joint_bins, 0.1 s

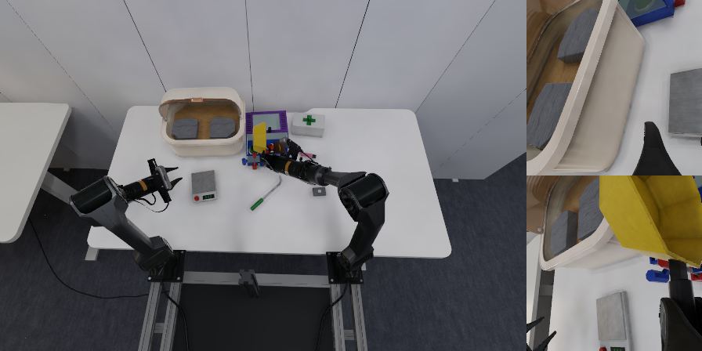R joints 30 103 -47 -43 -23 91, 363 -30 155, 54 65 -53, 2 -64 -77, 15. L joints 37 101 -30 94 -60 17, 311 306 137, 64 -59 -49, -74 -31 -60, 35. Camera -175 -42 1079, 45 2 -89, 1 -100 -2

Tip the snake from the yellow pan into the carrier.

128 128 128 128 128 128 0 128 128 128 128 128 128 93
